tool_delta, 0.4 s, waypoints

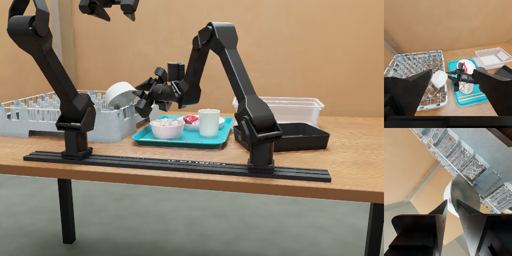R -196 170 1303, -84 1 54, -38 70 -61, 17. L -223 -71 1192, 30 56 77, 93 1 -36, 85. Camera 319, 0 23 97, 100 0 0

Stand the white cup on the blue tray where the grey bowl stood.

R506408451518516500553 L500500500500500500501
